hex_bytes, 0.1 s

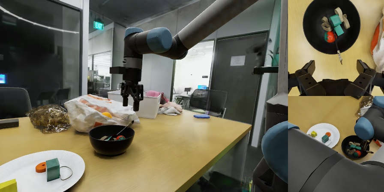R -49 119 568, 0 100 0, -56 0 83, 85. Camera 276, 1 12 99, 100 -7 0

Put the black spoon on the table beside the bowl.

84781A84F7FC7FF749004
